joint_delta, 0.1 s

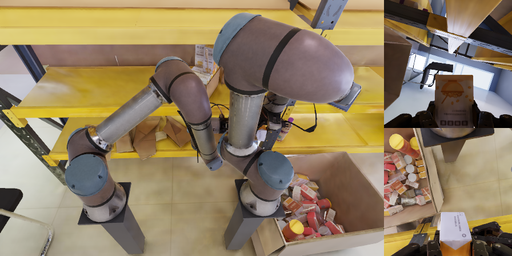R joints 40 -101 130 55 85 -219, 245 -344 17, 14 -3 -99, 17 98 0, 37. L joints 24 -29 104 -256 -117 74, 296 -342 -6, -7 -100 1, 28 -1 96, 51. Camera -334 -3 660, 68 -4 -73, -4 -100 2

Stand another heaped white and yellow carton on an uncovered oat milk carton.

R499497501503499499523 L499502499500501500480
